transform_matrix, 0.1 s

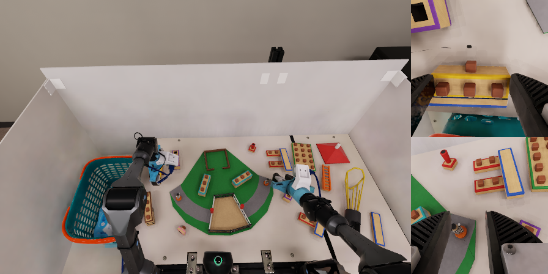R 340 -246 105, 78 9 -62, -4 -98 -20, 37. L 410 286 50, 10 2 -99, -99 3 -10, 83. Camera -80 70 905, 63 0 -78, -2 -100 -1
right matrix: 0.620 -0.043 0.783 0.340 -0.181 -0.979 0.089 -0.246 0.763 -0.197 -0.615 0.105; gripper: 0.037
left matrix: -0.032 -0.994 0.104 0.410 -0.999 0.034 0.022 0.286 -0.025 -0.103 -0.994 0.050; gripper: 0.083

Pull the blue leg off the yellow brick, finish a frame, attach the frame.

right matrix: 0.620 -0.043 0.784 0.340 -0.181 -0.980 0.089 -0.245 0.764 -0.197 -0.615 0.105; gripper: 0.036
left matrix: -0.024 -1.000 0.015 0.401 -1.000 0.024 0.009 0.283 -0.009 -0.014 -1.000 0.046; gripper: 0.090
